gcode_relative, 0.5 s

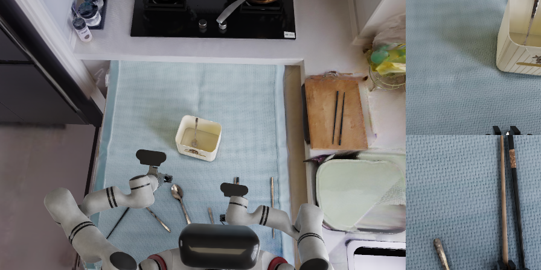R 191 -63 8, 0 0 -100, -10 -99 0, 6. L 338 201 127, 34 -4 -94, -14 -99 -1, 17. Camera 37 22 1385, 35 2 -94, 3 -100 -1

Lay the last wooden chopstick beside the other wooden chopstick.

T1 G91 G1 X1.7 Y-58.3 Z43.4 A0.0 B-0.1 C2.2 S0.0
T2 G91 G1 X-18.7 Y8.3 Z-9.8 A-1.5 B4.1 C7.1 S17.0
